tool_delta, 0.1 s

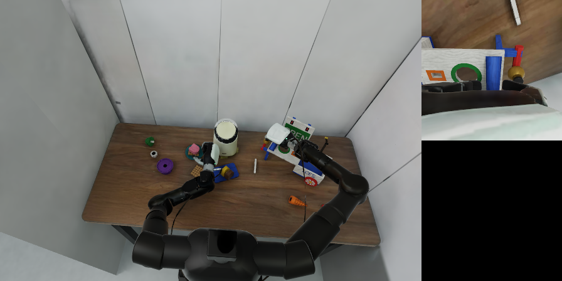R 323 1017 692, 17 96 23, -84 2 54, 30, tips -42 129 170, -41 185 164, -32 123 100, -54 126 97, -74 129 93. L -62 1098 683, -72 49 50, 57 1 82, 65, tips 13 111 183, 14 197 175, 16 127 110, 35 129 106, 53 131 102. Camera 1165, 0 82 57, 100 0 0

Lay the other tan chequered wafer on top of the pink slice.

R500500500500500500506t500501500i500500500m500500500 L507487492500481497512t500499500i500501500
